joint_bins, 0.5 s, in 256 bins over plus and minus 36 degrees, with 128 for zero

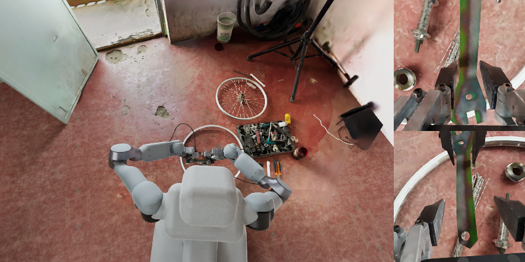R joints -40 55 -24 92 -2 -26 -52, 357 1 156, 0 57 -82, 100 -1 0, 57. L joints 1 -46 77 -95 -32 30 26, 355 68 138, 0 -38 -92, -100 0 0, 26. Camera -21 31 1557, 40 2 -92, 6 -100 0

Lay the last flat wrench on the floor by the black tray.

126 132 127 126 126 128 134 145 128 128 128 128 128 128 128 0
